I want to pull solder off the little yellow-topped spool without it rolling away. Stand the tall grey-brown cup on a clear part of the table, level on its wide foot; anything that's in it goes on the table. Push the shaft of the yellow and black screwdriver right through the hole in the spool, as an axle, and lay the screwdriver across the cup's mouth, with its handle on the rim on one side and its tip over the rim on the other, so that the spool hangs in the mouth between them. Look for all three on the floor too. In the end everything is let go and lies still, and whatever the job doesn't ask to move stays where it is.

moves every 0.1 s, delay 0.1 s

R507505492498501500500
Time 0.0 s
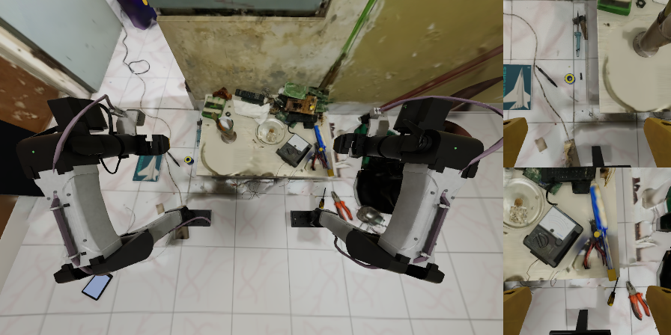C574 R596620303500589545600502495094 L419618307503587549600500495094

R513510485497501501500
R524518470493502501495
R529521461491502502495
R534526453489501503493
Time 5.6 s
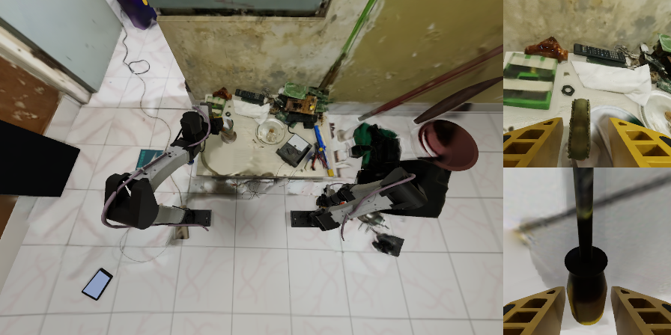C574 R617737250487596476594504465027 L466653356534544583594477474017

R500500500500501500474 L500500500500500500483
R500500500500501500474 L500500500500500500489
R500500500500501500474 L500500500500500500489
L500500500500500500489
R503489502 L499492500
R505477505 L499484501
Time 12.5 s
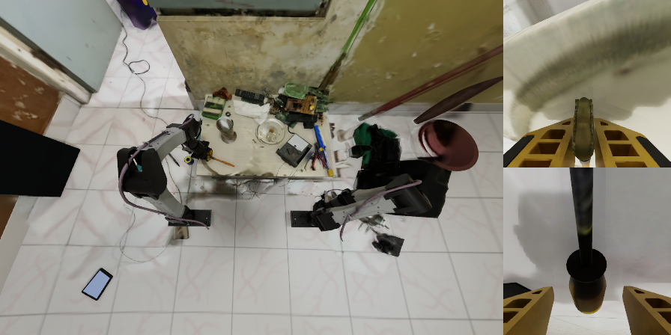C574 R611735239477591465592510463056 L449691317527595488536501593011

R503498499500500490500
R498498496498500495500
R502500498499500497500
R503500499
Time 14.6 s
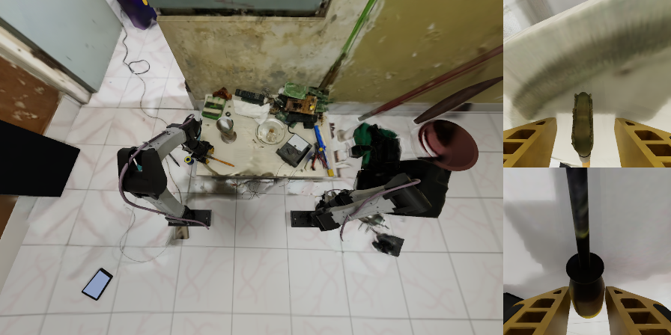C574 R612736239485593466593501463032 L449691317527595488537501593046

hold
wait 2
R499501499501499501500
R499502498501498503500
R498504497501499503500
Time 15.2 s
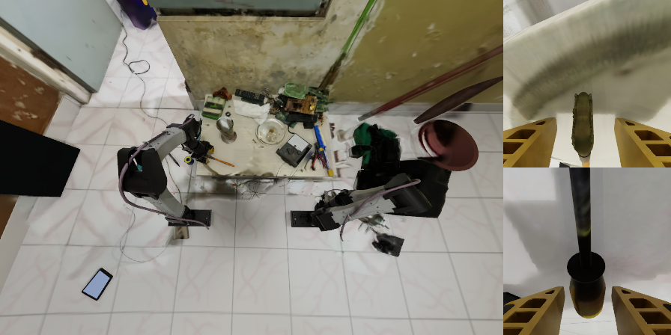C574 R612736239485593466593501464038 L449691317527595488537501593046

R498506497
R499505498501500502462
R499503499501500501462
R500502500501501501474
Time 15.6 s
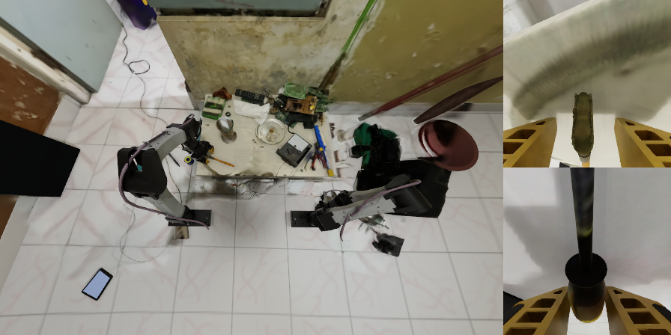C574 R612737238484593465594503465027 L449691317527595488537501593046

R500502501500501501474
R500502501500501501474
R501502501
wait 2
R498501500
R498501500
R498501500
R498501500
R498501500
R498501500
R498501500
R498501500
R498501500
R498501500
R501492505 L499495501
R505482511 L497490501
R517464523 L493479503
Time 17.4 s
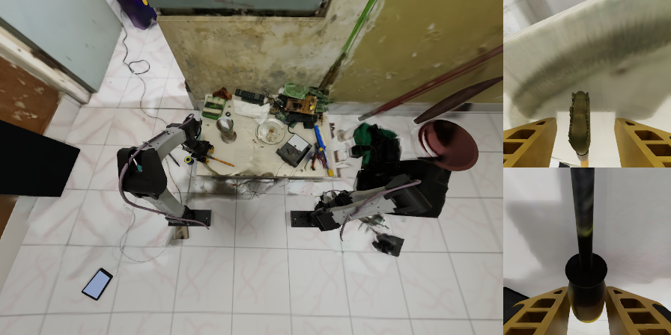C574 R610735237480591463594506466026 L449691318527595488537501593046

R534451538504501493490 L489471503
R544442542506502491490 L477467508503499502500
R542438537506503491490 L468466511505500503500
R535434529505503493490 L455476512507500506509
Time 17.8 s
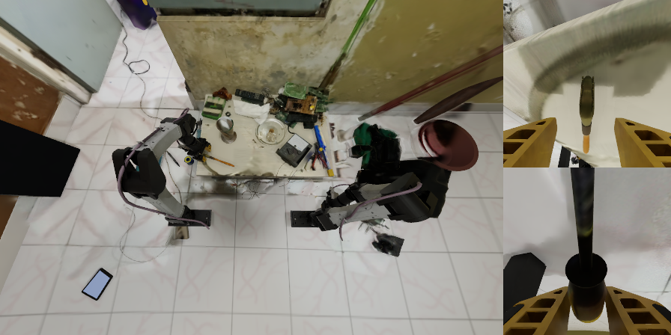C574 R616719243478590461594508466026 L445684318527595485534505594046

R531431526505501493490 L446486513508501507509
R523431527505500493490 L438501510507501509509
R517433529505499492490 L434512508506501510505
R500438536507494493490 L437524506504502511507
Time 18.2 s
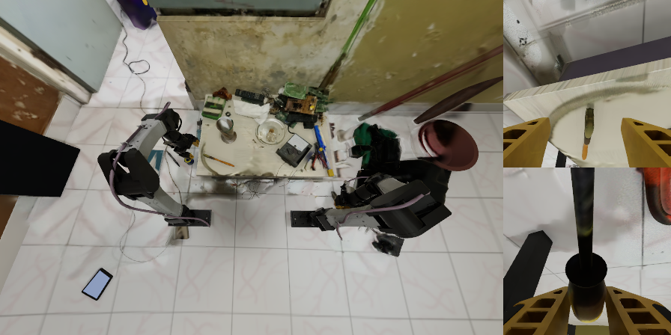C574 R623696249478590461594508466026 L428681323521597492530501595058

R488442541508489493490 L441535504501502511505
R471452547511485493490 L449546499499502510507
R460461551514483493490 L454551495498502509505
R449470550516483495490 L463556490497502509507
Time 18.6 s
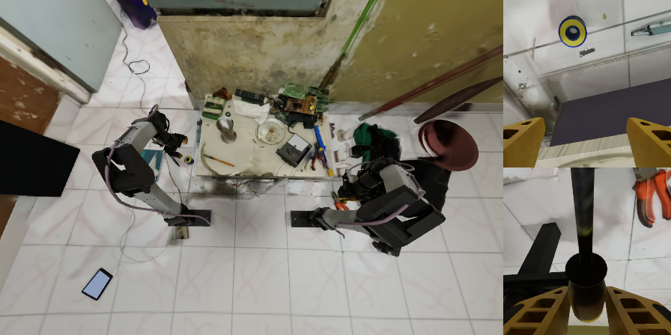C574 R615679262491593463599505487026 L408692330509600502527496596068

R443474549517484497490 L470560487496501508505
R438478545516484499490 L481552484495501507504
R434480543515484500490 L488541483495501505500
R431483539512483501490 L493524484495501503500
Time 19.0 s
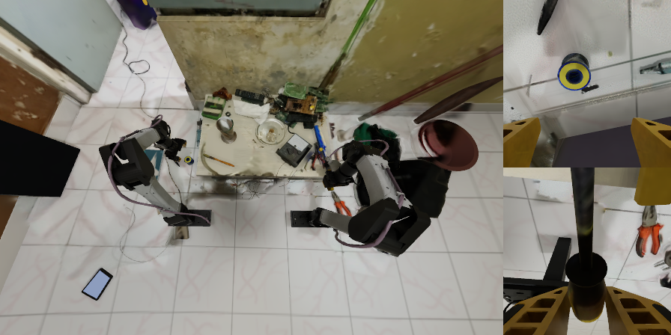C574 R595674277501597474599503515026 L401708330502600503527497596074

R430484537510483501490 L496514486496501501500
R429488535505483501490 L497510486496501501500
R428493531501483500490 L497510486496501500500
R428497529497483498490 L498510486496501500500
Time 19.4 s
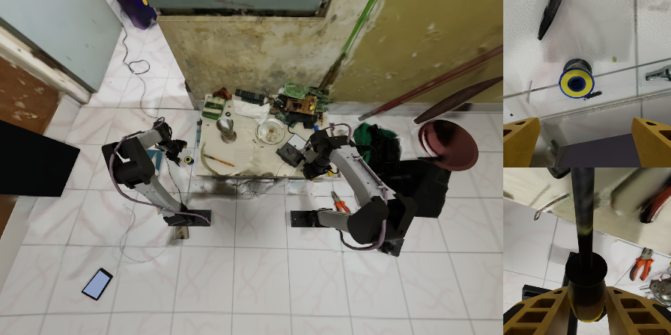C574 R575672287507598480592501538026 L400709330501600502527498596074

R428499526495482496490 L498510486496501500500
R431504525496482496490 L498508489497501500500
R434508524497482496490 L499505494
R436513523498484496490 L499502498
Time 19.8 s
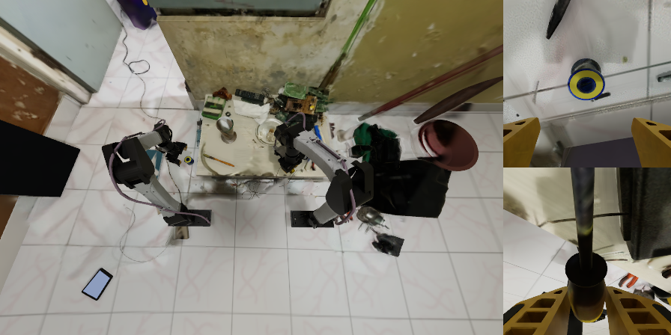C574 R552675296517595474580502560026 L400711327501600499527500596074

R435517524499484497490
R446520520501489498490
R457520516502494499490
R475516510503498499490
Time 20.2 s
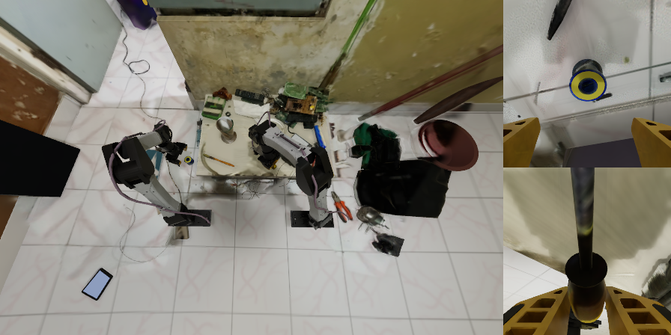C574 R533684303525593473569503572026 L399711327500600499528501596074

R486514507503499500490
R492510504504500500490
R494507503503500500490
R497503500
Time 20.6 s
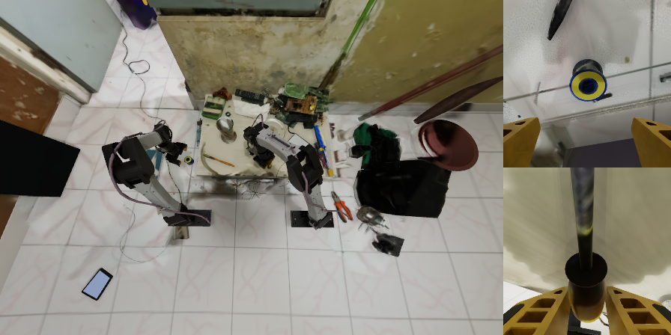C574 R529690305525593473569502573026 L399711327500600499528501596074

R497503499
R497503499
R497503499
R497502499
R497503499
R497502499
R498502499
R498502499
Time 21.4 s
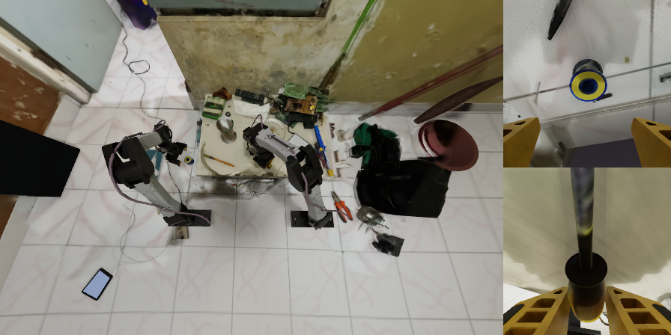C574 R529690305527593475568500573026 L399711327500600499528501596074

R498502499
R498502499
R499502499
R499502499
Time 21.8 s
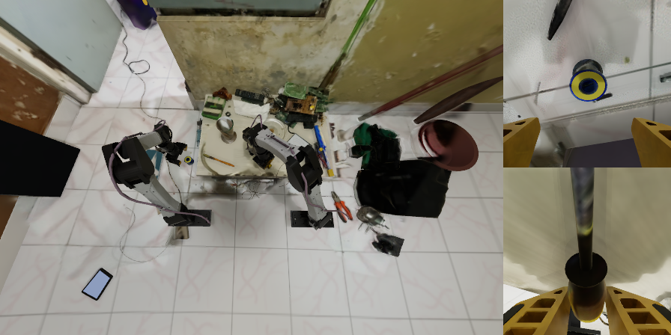C574 R528690305527593475568499573026 L399711327500600499528501596074

R499502499
R500502499
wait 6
R500502499500500500530
R500502499500500500530
R501500498499500500523
R503496495
R503496495
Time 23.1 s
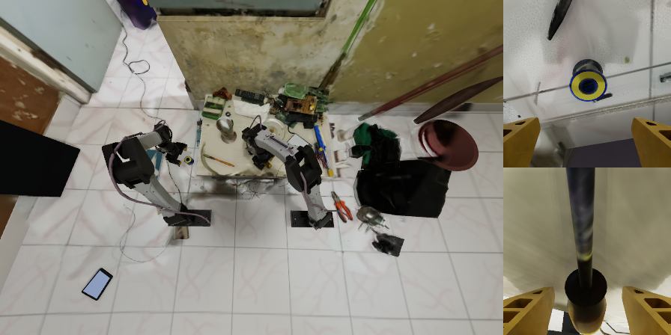C574 R527691306526594478568499573055 L399711327500600499528501596074

R503496495
R503494496500500502500
R502492497503500504500
R502488498510500511500
R501484501516500517500
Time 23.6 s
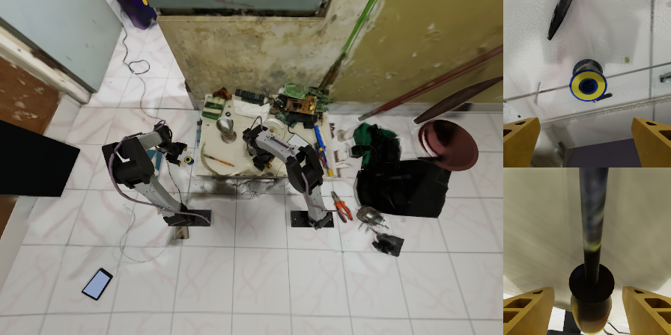C574 R528691305524595478568499573055 L399711327500600499528501596074

R501481501518500521500
R501479501519500522500
R501478502520500523500
R502477505521500523500
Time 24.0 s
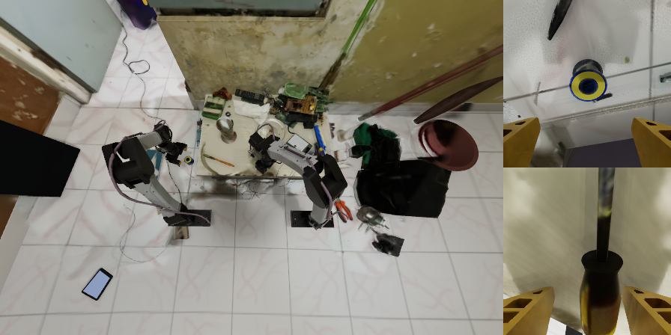C574 R527691304499600502569499573055 L399711327500600499528501596074

R502479506522500524500 L501506500
R503482505523500524500 L501512501
R504486504522500523500 L502524500
R504488503521500522500 L502533499
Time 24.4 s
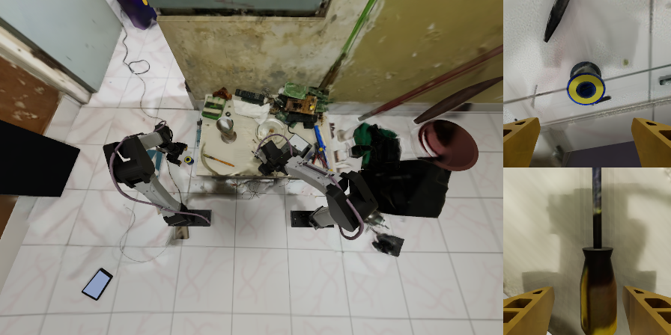C574 R526690305472592527569499572055 L399715328500600501528499596074

R503491503519500521500 L503534498
R503492503518500519500 L503531497
R503494503513500514500 L503526499
R503496503509500510500 L502524500
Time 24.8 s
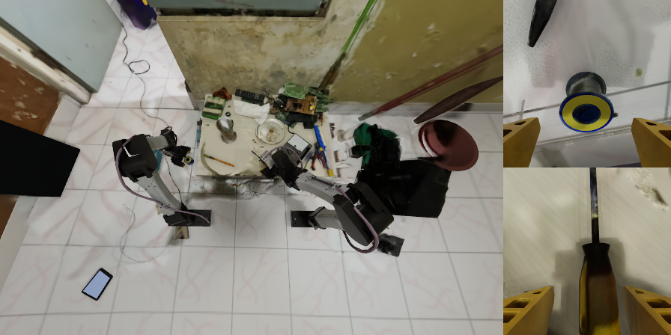C574 R526691305455578543569500572055 L399725327500600500528500596074

R504497503505500505500 L503519500
R504499503502501502500 L503514500
R504499503 L502506501
R504499503 L502501503
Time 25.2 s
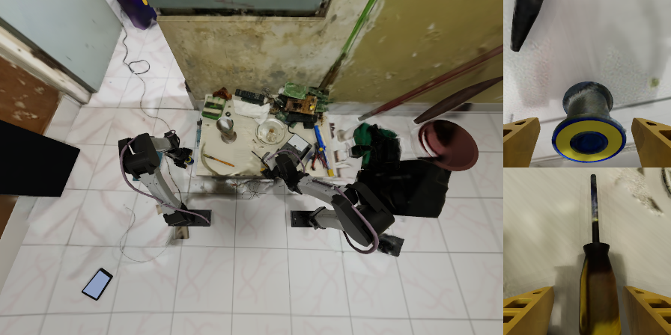C574 R526691305450572547569500572055 L399732326501600499528501596074

R504499503 L502499503
R504499503 L502499503
R504499503 L501499503
R504499503 L502499503
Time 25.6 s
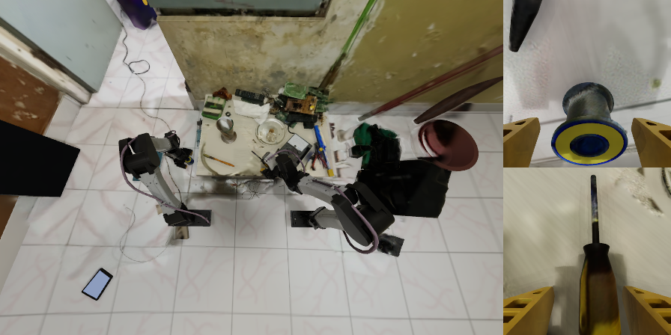C574 R526691305449572547569501573055 L399732326501600499528501596074

R504499502 L502499503
R503499502 L501499503
R502499502 L501499502
R502499501 L500499502
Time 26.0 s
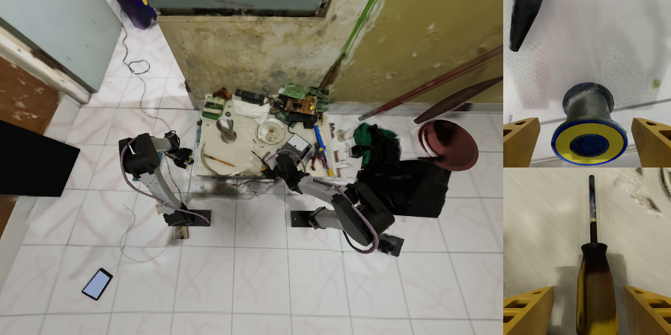C574 R526691305449572547569501572055 L399732326501600499527501596074

L500499502
L500499502
hold
L500499502
L500499502
L500499502
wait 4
R499499501501500501460 L500500502500501500460
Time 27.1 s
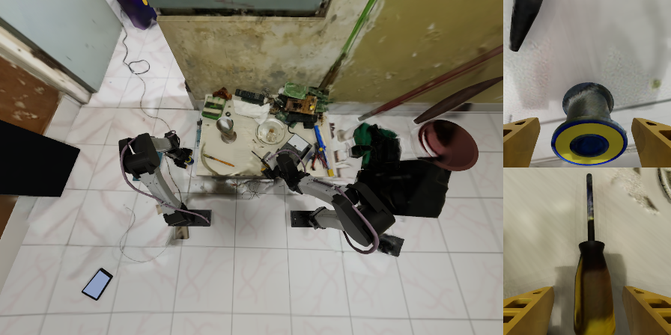C574 R527691305450572548569500572055 L399732326501600499527501596074

R499499501501499501460 L500500502500501500460
R498499500500499501466 L500500501500500500460
R498499500500499500474 L500500500500500500460
R498499500500499500474 L500500500500500500460
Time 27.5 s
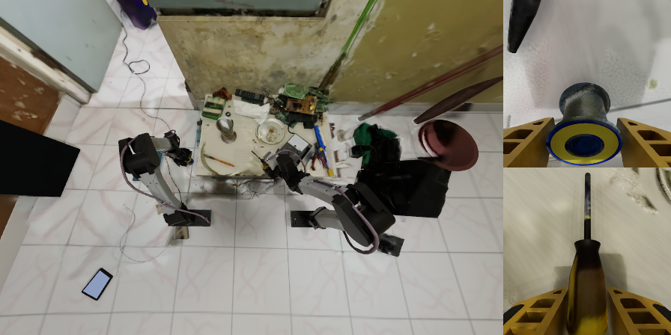C574 R527691305450572548570500572027 L399732327501600499527501596049

R498499500500499500474 L500500500500500500460
R498499500 L501489500501502496490
R499499501 L503478500503504492490
R499499501 L506457502507508484490
L507435506513511478490
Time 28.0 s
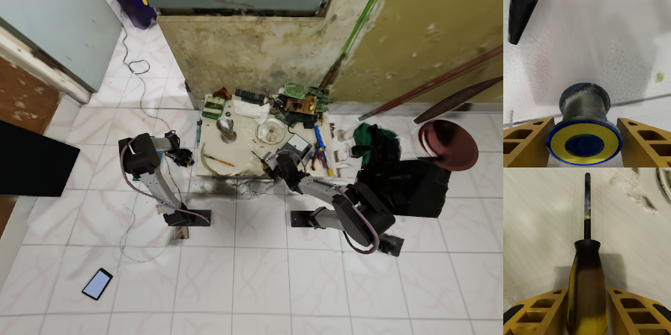C574 R527691305450572548570500572027 L402730324508600496530502595049

L510415512519513472490
R499499501 L517407515522515468490
L528410515524517467490
L534415515525517466490
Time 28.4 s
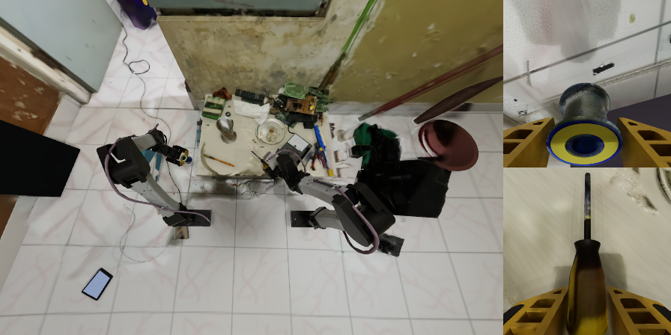C574 R527691305450572548569500572027 L405709323534594501536486592049

R497495505501495502490 L544416512525517465490
R495491508501490504490 L549416512527516464490
R489483516503480508490 L556418511528515464490
R481474522504470511490 L561420511529514463490
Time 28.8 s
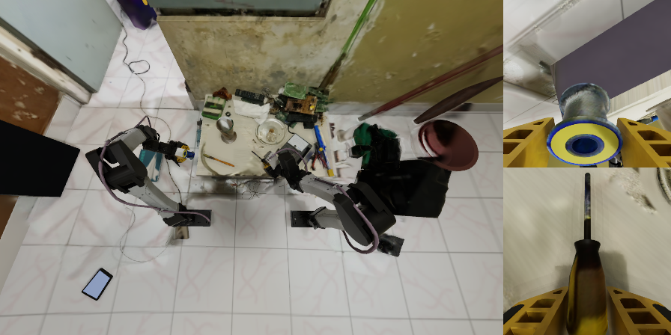C574 R529691307447573544565502576027 L421685322570572503538459583049

R472464527506459516490 L567427510528513464490
R467456528508451520490 L569433510528512465490
R464454524510451522490 L573440509526508469490
R463453520512453523490 L576446508524505473490
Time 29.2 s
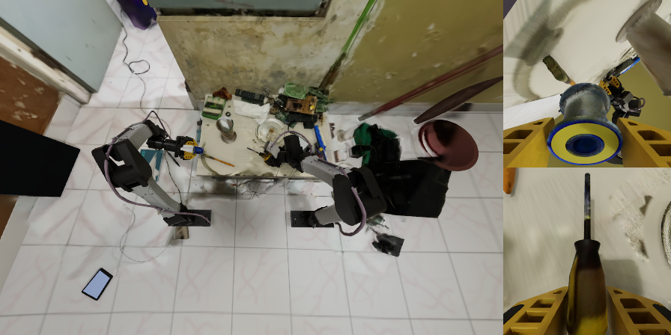C574 R524684318428567517533511594027 L443670322590544499532435569049

R461458513512462520490 L573458503518502479490
R461464511512471518490 L569467496509499484490
R467473505510482514490 L551477493499496488490
R471481500506488510490 L538483488488495489490
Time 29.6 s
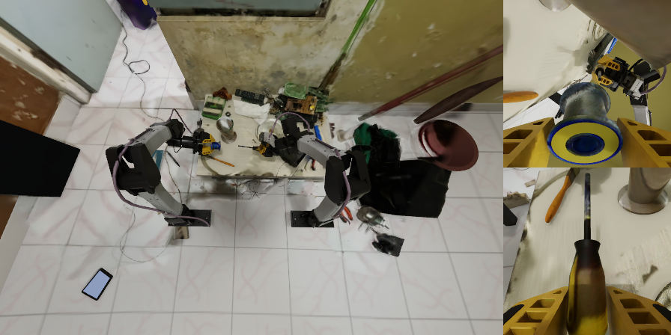C574 R516675323417556499503507600027 L466665324594533502529416546049

R478488496503492507490 L520487488485495491490
R484491498502495506490 L509487488486496492490
R489493498501497505490 L504485490491498493490
R489493499500497505490 L503482493497499494490
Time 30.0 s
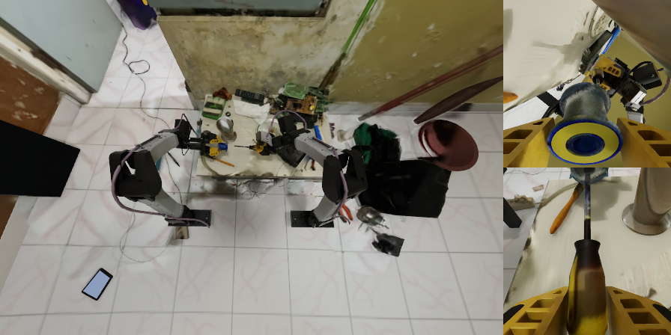C574 R513673322416555497499504600027 L470666323595531503524422558049

R490494498500497504490 L503482493500500494490
R490494498500497504490 L503482493501500494490
R491494499500498504490 L503485494501501495490
R494496500500498503490 L502492497501501496490
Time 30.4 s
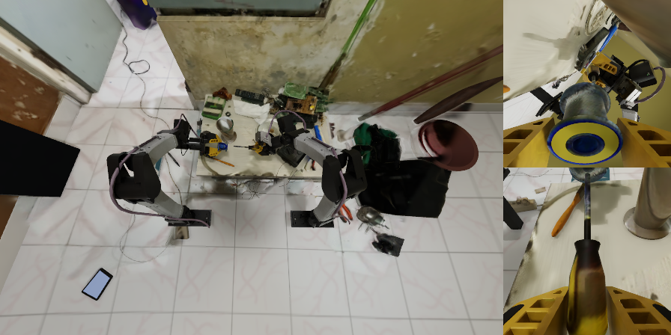C574 R512672322415553495497504600027 L470663322596529503521422558049

R497497500 L501497498
hold
hold
hold
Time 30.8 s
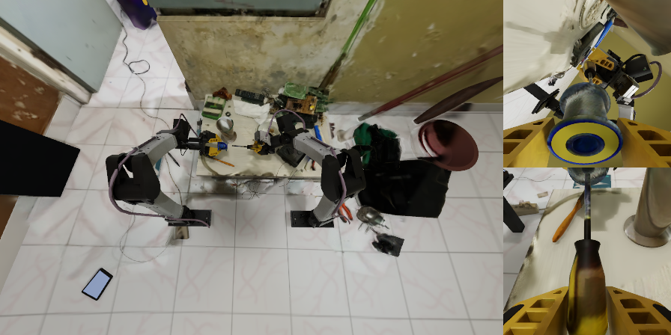C574 R510671322414551494495503600027 L471661322597526503519421558049

hold
hold
hold
hold
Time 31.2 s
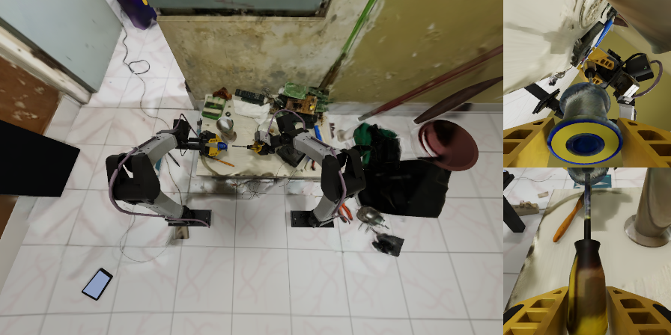C574 R510671322414551494495504600027 L471661321597526503519421558049

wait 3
R498503501
R495506502500499501490
R492507503501498502490
R491507503501498503490
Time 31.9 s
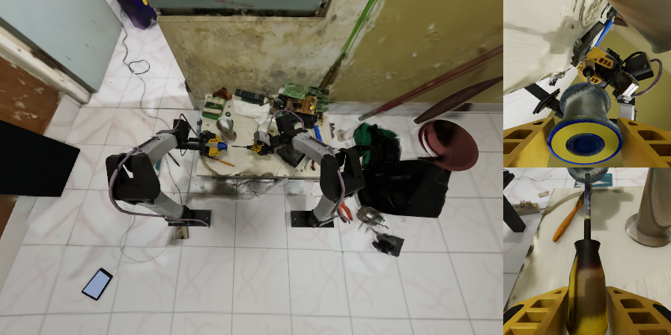C574 R509673322414551493495504600027 L471661321597526503520421557049

R490502502501498503490
R490498500
R490495500
R491495500
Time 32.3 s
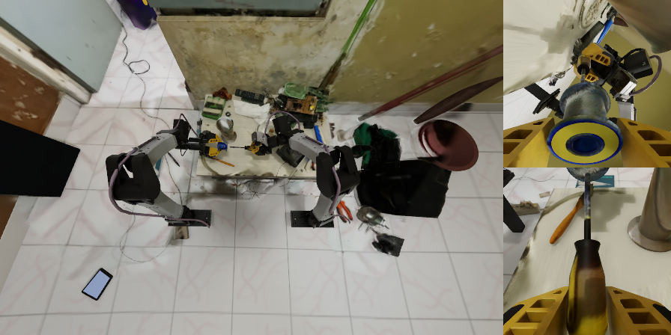C574 R506674322414550492493503600027 L471661321597526503520421557049

R495496501
R498497502
R499498502
R500498502
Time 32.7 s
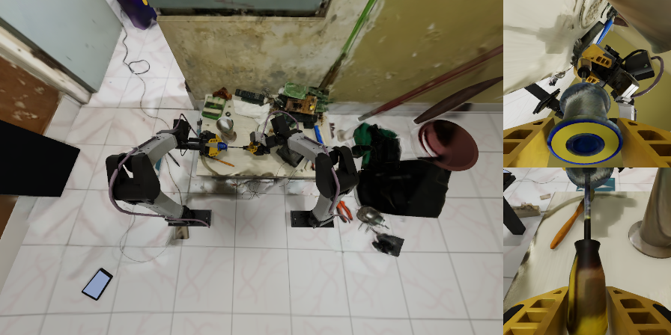C574 R505673322413549492492503600027 L471661321597526503520421557049

hold
hold
hold
hold
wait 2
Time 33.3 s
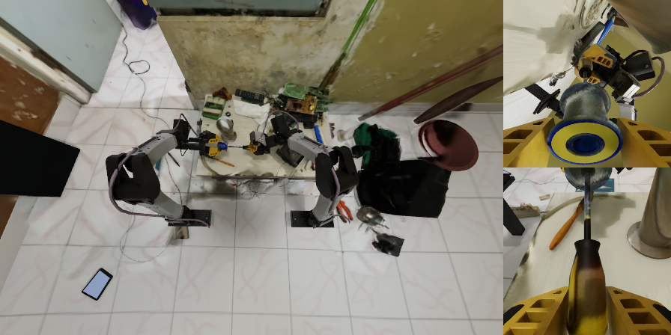C574 R505673323413549492493503600027 L471661321597526503520421557049

R499499501
R498499501
R495498500
R493497500
R492497499
R492498499
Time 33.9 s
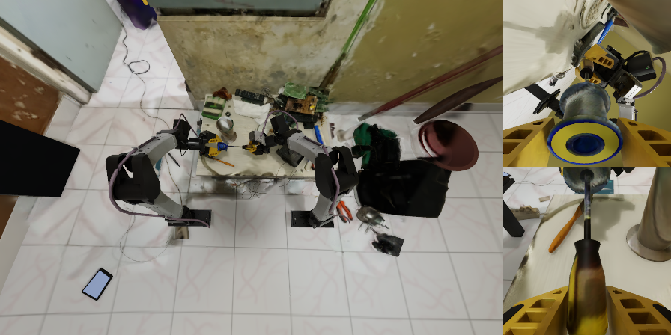C574 R503672323413548492493503600027 L471661321597526503520421557049

R495499500
R497500500
hold
hold
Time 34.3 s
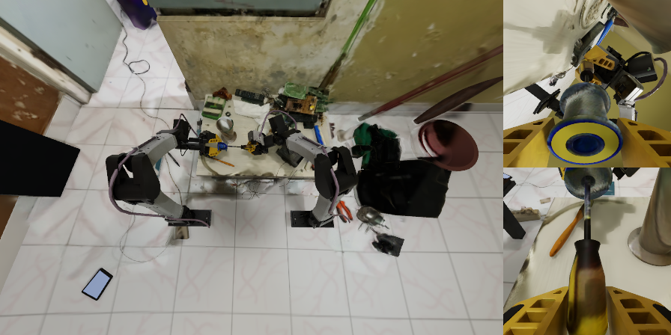C574 R502672322413548492492504600027 L471661321597526503520421557049

hold
hold
hold
hold
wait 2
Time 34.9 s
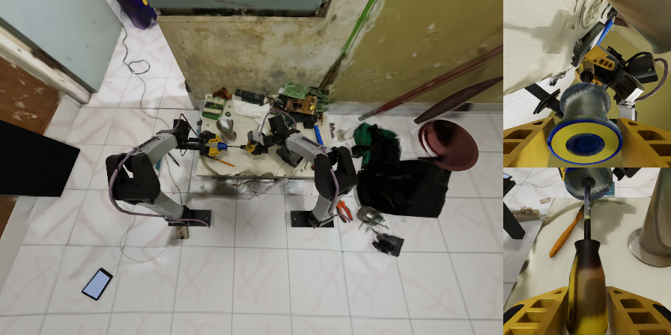C574 R502672322413548492492503600027 L471661321597526503520421557049

hold
R497500501
R494499500
R487497499
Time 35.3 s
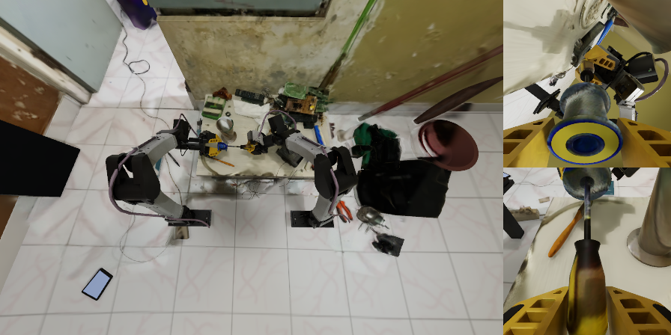C574 R501672323413549492493503600027 L471661321597526503520421557049

R482496498
R478495497
R476494497
R476494498
